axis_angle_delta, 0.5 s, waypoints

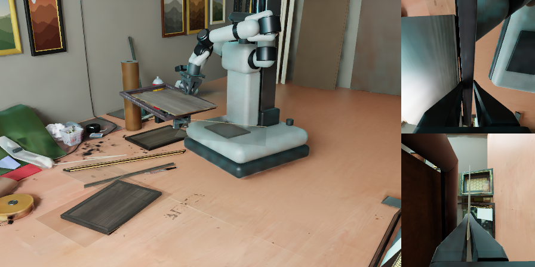R 471 246 392, 22 97 3, 4 2 -100, 3. L 341 55 447, 17 -9 -98, -98 -11 -16, 20. Camera 1256 1504 883, -52 -78 -34, -83 56 0

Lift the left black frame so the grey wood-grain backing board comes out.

right position: -0.4 1.9 -2.6; rotation: -0.51 -0.81 0.30 0.2; gripper: 0.0
left position: 0.1 0.0 0.0; rotation: -0.80 0.15 0.58 0.3; gripper: 0.0
